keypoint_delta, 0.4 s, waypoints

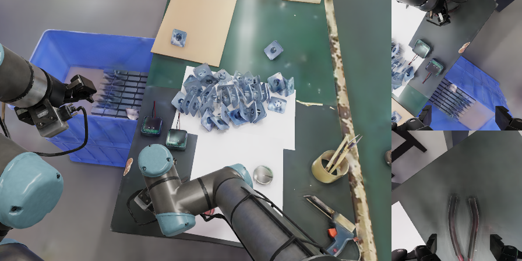R -88 874 209, 0 100 -1, -75 1 66, 76. L -282 539 328, 0 94 33, -88 16 -46, 88. Camera 902, 0 89 45, 100 0 0

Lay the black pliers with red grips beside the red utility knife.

R499515500491501509506499494 L500500500500500500500500500
